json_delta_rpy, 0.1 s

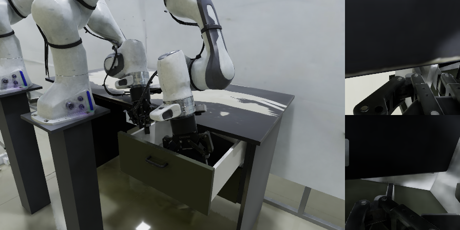R 52 -733 246, -3 -29 -96, 33 -91 26, 86. L 113 -490 269, -24 -35 -91, 9 -94 34, 20. Camera -475 -1017 665, 76 52 -39, 57 -82 3

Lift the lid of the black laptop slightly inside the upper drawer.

{"right": {"position": {"x": 0.1, "y": 0.2, "z": -1.8}, "rotation": {"roll": -0.2, "pitch": 0.1, "yaw": -0.4}, "grip": 0.98}, "left": {"grip": 0.00}}
